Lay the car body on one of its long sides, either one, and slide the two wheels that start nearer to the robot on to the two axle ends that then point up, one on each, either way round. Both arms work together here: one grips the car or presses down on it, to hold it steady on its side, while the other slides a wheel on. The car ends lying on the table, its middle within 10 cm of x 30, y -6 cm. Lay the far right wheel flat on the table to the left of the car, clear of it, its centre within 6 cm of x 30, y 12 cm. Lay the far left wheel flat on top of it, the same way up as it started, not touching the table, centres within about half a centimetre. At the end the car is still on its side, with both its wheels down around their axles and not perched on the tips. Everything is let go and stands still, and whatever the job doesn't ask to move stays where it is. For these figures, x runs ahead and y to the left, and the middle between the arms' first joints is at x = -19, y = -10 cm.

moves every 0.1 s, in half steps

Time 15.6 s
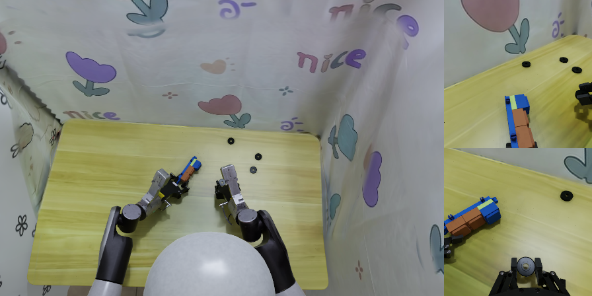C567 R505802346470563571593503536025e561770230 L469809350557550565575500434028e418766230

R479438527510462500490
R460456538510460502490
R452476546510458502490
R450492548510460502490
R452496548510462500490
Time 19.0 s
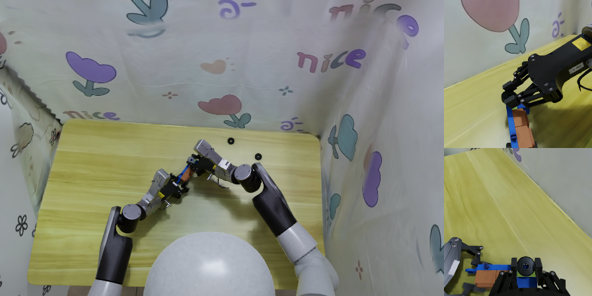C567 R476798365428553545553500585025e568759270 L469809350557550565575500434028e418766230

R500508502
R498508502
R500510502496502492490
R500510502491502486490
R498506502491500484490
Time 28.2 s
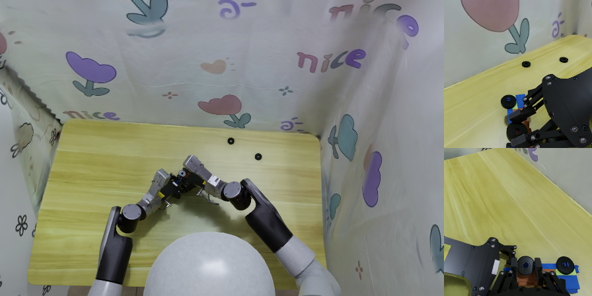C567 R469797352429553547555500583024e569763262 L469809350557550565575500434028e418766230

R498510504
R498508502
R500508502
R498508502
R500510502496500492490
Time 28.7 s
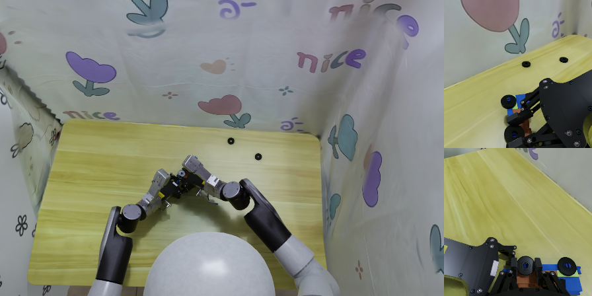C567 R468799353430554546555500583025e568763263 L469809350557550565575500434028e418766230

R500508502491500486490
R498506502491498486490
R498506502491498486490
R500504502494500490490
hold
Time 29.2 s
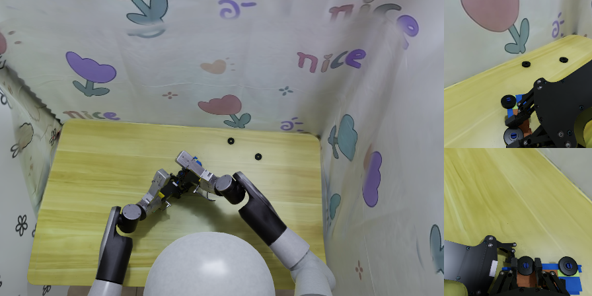C567 R468800353436564542555500584024e565761268 L469809350557550565575500434028e418766230

hold
hold
hold
R502502500498500500515
R500500500498500500515
R504482500500502500511 L500498500
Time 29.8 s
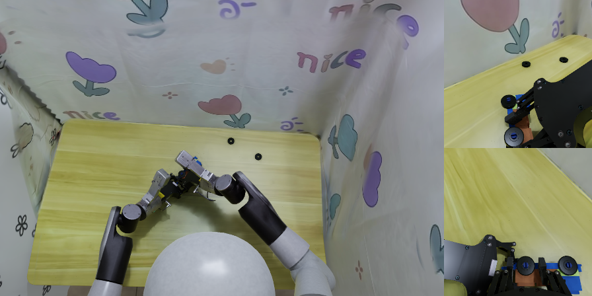C567 R468800353436565542555500584037e565761268 L469809350557550565575500434028e418766230

R508464502 L500496500
R528470509500510502500 L500496500500500502523
R547486518500518502500 L500496500500500500523
R577508521500528500500 L500492502502500500517
R599516528500536500500 L500488506
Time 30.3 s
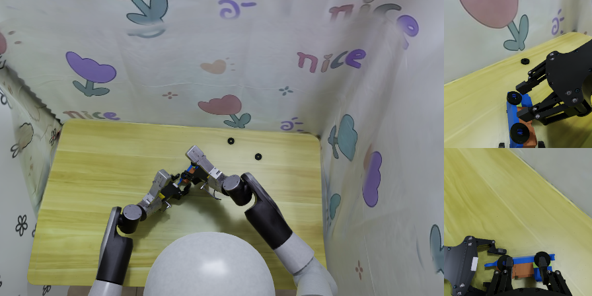C567 R477795356442564550565499576038e567762264 L469810349557551565575500434049e418766230

R615524529498542500500 L484474489
R621524531498546500500 L469466473
R625524531498546502500 L436456455498496502500
R621522531498546502500 L412446446496490502500
R619522533498546502505 L390442453494482506500
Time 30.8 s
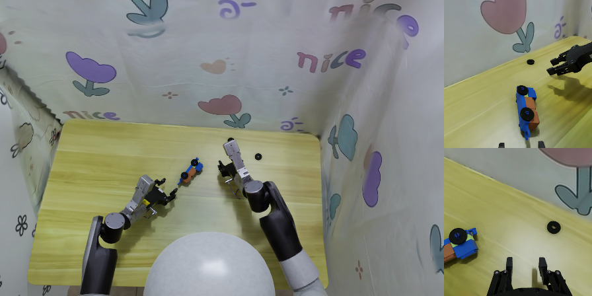C567 R511801367470564570591499540038e567767251 L455799341553553567579499438049e411762219

R615520533498544502505 L380444461492478508500
R605522529500540502505 L385444469492478508500
R593520526500536502500 L395450471492480508500
R573518519498528502500 L417458476494484506500
R557512517500522502500 L433464483496488506500
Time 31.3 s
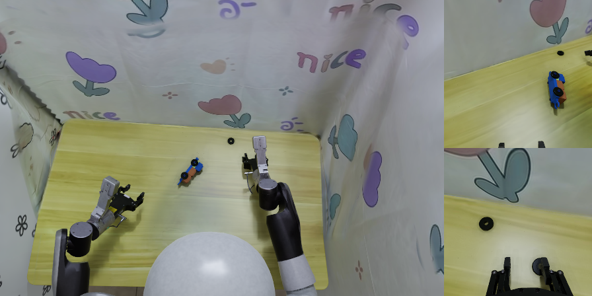C567 R535805374492564576599500510044e562769247 L429788333537561570588499453049e406756209

R540508512500512502500 L456476488498492504500
R524506507 L472482495
R514502505 L490492498
R510500502 L496494500
R504500502
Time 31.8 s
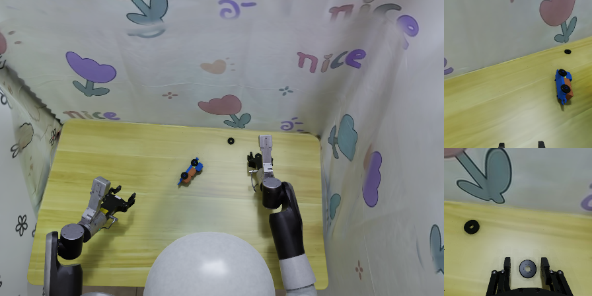C567 R539806375495564576600500507044e562769248 L424786332535562571590500456049e405754207

R504500502 L502496500
L502496500
L502496502
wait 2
R502510498
R504520494
R504522494500500498494
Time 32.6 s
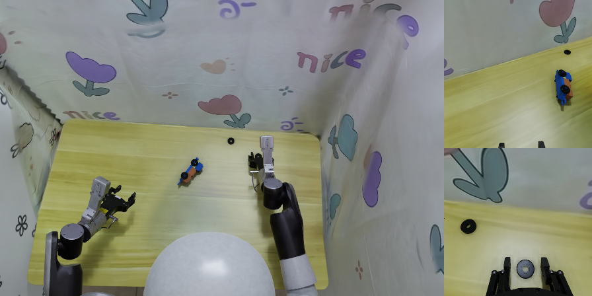C567 R540808375495564577600501507043e563769247 L424785332535562571590500456049e405754207

R500518496498500498494
R498512496498500500494
R498508498
R496504498500500500481
R496502498500500500482
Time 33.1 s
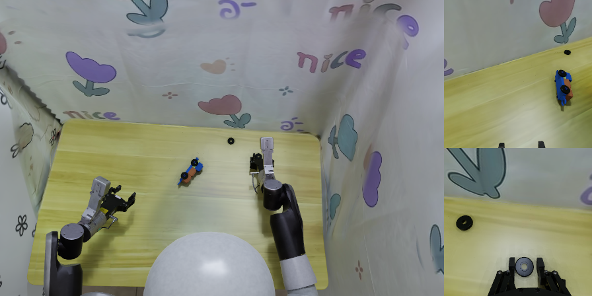C567 R540810374495564576600500506028e563769247 L424785332535562571590500456049e405754207

R496502498500500500489
R496502500500500500495
R496502500500500500495
R496500498500500500495
R490482498500498500505
R482462495e506498504
R456452492502490500500
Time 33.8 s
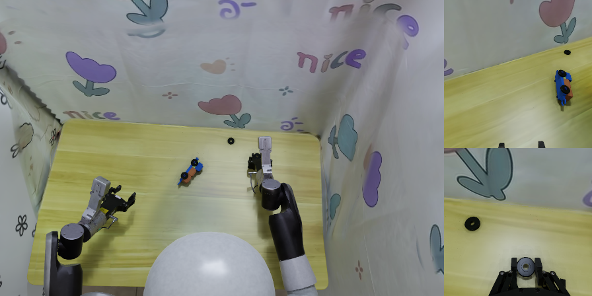C567 R537806373494565576600500508025e563769247 L424785332535562571590500456049e405754207

R436454489502482498500
R407464482500478500500
R387470479502476500500
R373472476502472502500
R373472476500472502500
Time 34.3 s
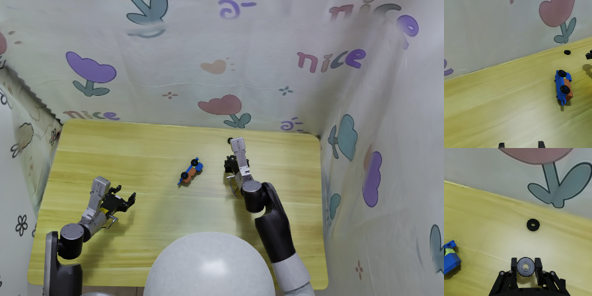C567 R511799368478565573596500528025e560769250 L424785332535562571590500456049e405754207

R375470477500474500500
R373470476502472500500
R373472476502472502500e486490541
R377474477500474500500e484486547
R379482479502474498500
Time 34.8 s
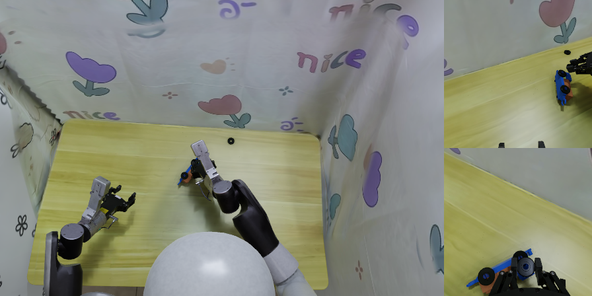C567 R479794361462565566587500550025e555767258 L424785332535562571590500456049e405754207

R373488476502472500500
R379516477500472500500
R385538479502474500500
R401552480500476500500e478478543
R411554480500478500500e478474545
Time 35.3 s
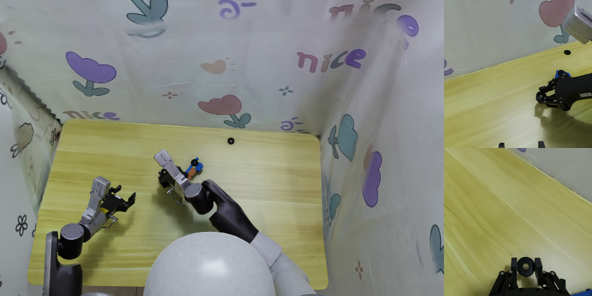C567 R450801355447564555573501569025e547763267 L424785332535562571590500456049e405754207

R434544491502482498500
R442536489500484498500
R458524494500492498500
R470516497
R484510499e495490514
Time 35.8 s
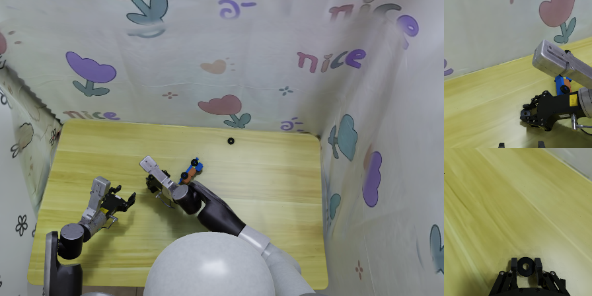C567 R439809352443565550567501575025e541759272 L424785332535562571590500456049e405754207

R494508500e507490516
R504504506
R506504504
R504502504
R504502502
R504500502
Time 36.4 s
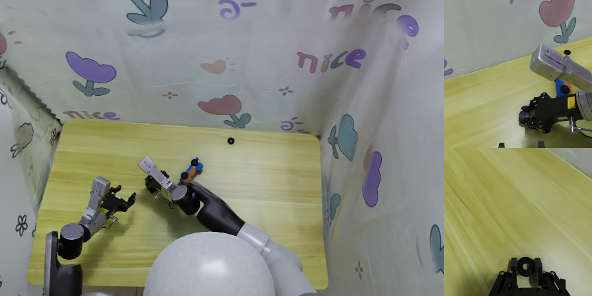C567 R438810353443565551566500575025e541758274 L424785332535562571590500456049e405754207

R504500502
hold
hold
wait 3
R500500500500498500514
R500498500500498500509
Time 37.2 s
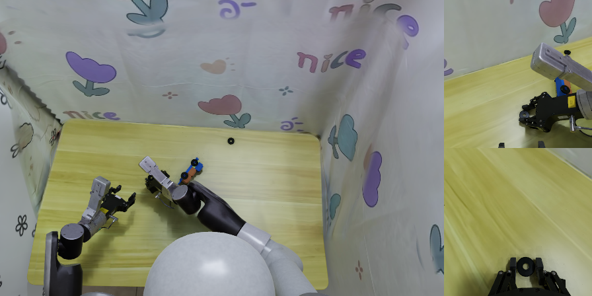C567 R439810353443565550566500575031e542758275 L424785332535562571590500456049e405754207

R500476500500500500506
R500454500500502500500
R502436504502508502500
R504430504500512502500e506496508
R514448507500510502500e514494511
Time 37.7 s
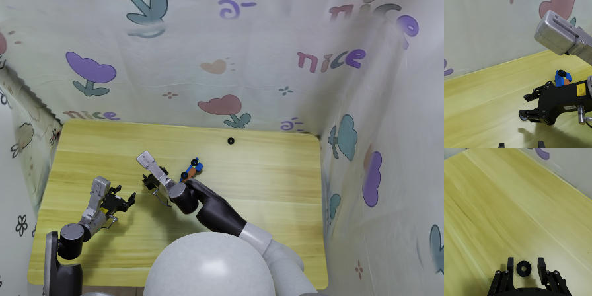C567 R440797353446564554571501571034e543758275 L424785332535562571590500456049e405754207

R527464517502508500500
R559488531500514500500
R576496541500516500500
R604504553500520498500
R614502557500524500500
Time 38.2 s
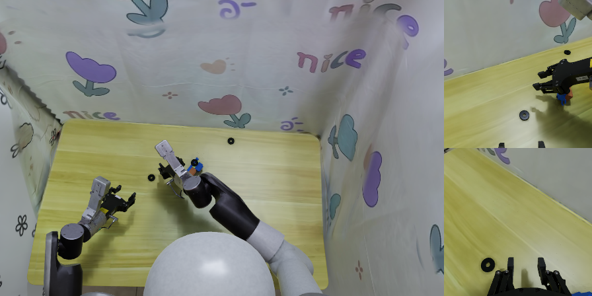C567 R457794363454564562580500560034e551758275 L424785332535562571590500456049e405754207

R622504559498526500505e556498500
R620504559498524500505e552496502
R621498567502524498505
R619500563502524500500
R616516559500524500500
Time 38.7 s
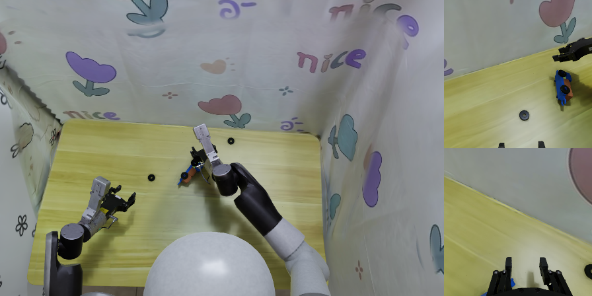C567 R484794377466564569590500544040e561758274 L424785332535562571590500456049e405754207

R618532559498524500500
R600542548498522500500
R588544544500520500500
R565540533500516500500
R557534527498512498500
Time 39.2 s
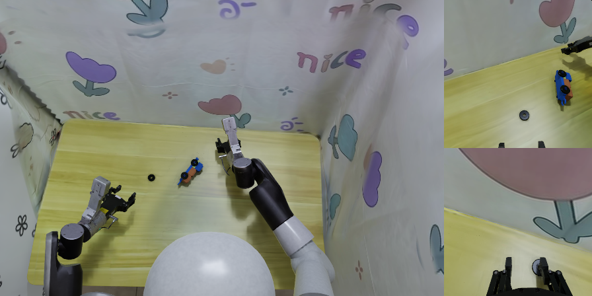C567 R508804389480564574597500525040e566757274 L424785332535562571590500456049e405754207

R535520518
R523512513
R512506507
R508502504
hold
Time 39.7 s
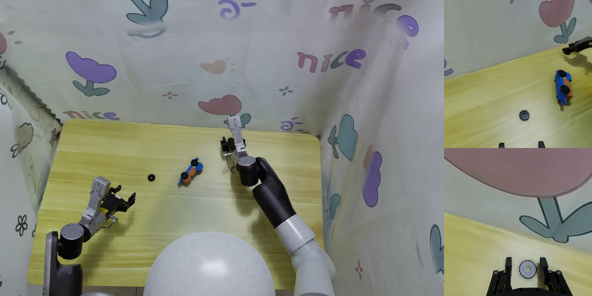C567 R512806391482565574597500524040e566757275 L424785332535562571590500456049e405754207

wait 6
R504510496
R506520494
R506524494
R500518496
R498510496
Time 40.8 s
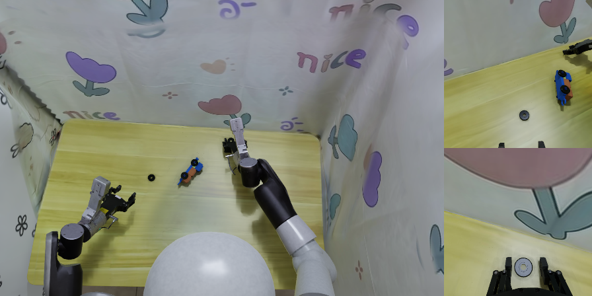C567 R514809391482565574597500524040e567757274 L424785332535562571590500456049e405754207

R496508496
R496506498500500500479
R496504498500500500479
R494502496500500500486
R494502496500500500495
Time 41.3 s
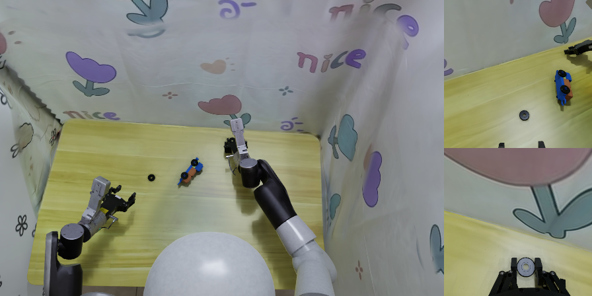C567 R514810391483564575597500523025e567757274 L424785332535562571590500456049e405754207

R492502496500498502495
R494502498500498502495
R494480496500498500505
R492458494
R486432493500492500500
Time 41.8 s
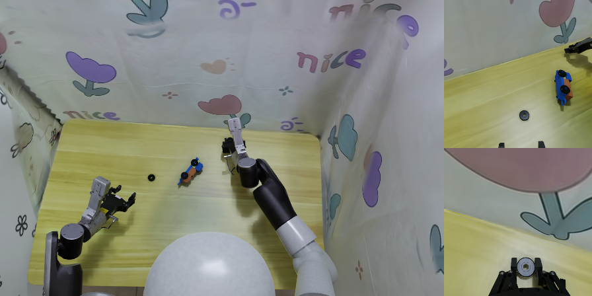C567 R512805389481565573597500526025e567757274 L424785332535562571590500456049e405754207

R480420491500486500500
R463434482504484502500
R441458469504482502500
R414486448500478500500
R397494437500476500500
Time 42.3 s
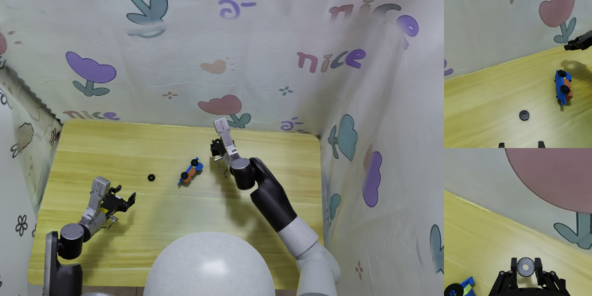C567 R497794381469564570591499541025e568757274 L424785332535562571590500456049e405754207

R383498431500474502500
R385500431500474502500e464514492
R383498431500474502500e462512494
R381498429498474502500
R385508431500474500500
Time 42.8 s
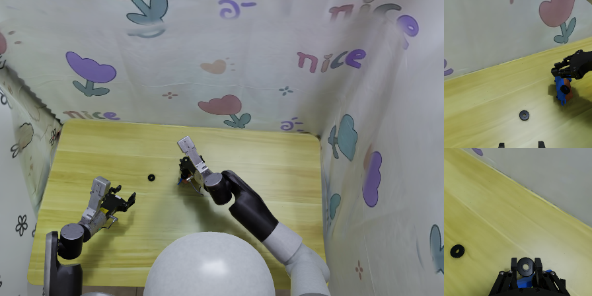C567 R469795363454565561580500560025e560759273 L424785332535562571590500456049e405754207

R389518435502474500500
R404532444500476500500
R418536454500480502500
R437532465500484500500
R449528470500488500500
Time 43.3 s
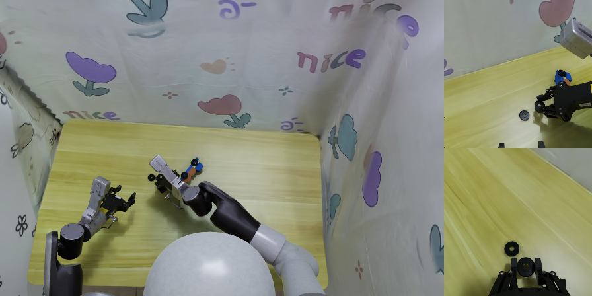C567 R448803351444564552568500574025e552759274 L424785332535562571590500456049e405754207

R467516485500494500500
R478512489
R490504496
Re504494508
Re506494508
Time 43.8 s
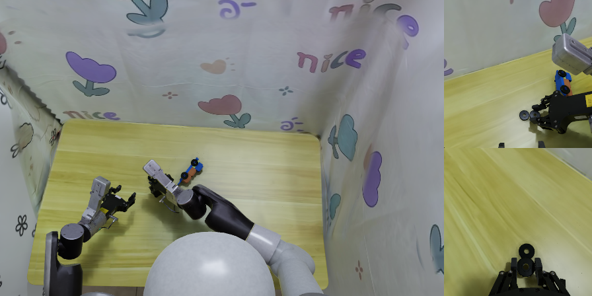C567 R443805348443565550566501575025e550758275 L424785332535562571590500456049e405754207

R504498506
R504500504
R504500504
R504500504
hold
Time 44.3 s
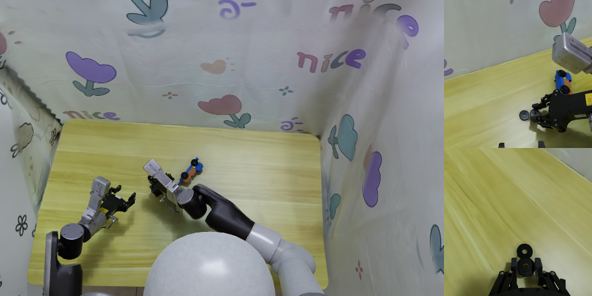C567 R444805348443565551566500575025e550758275 L424785332535562571590500456049e405754207

hold
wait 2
R483504513
R467506527
R465500518
R478500509
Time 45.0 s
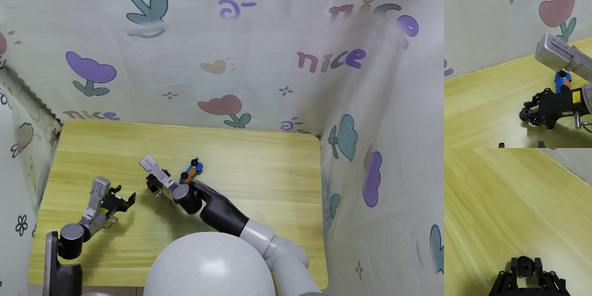C567 R440806352443565551567500575025e545756278 L424785332535562571590500456049e405754207

R490506502
R494508500e501490512
R494508498e503490512
R502506502
R502504500
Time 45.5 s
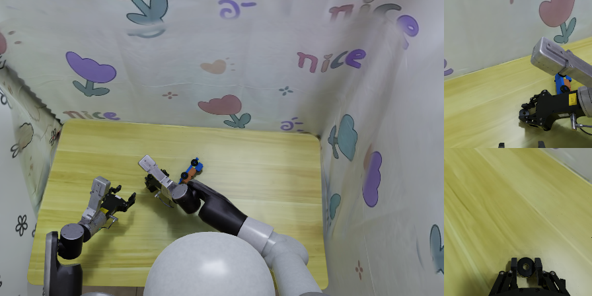C567 R439808353443564550566500575025e544754279 L424785332535562571590500456049e405754208

hold
hold
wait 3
R500502500500500500514
R500502500500500500509
R500500498500500500505
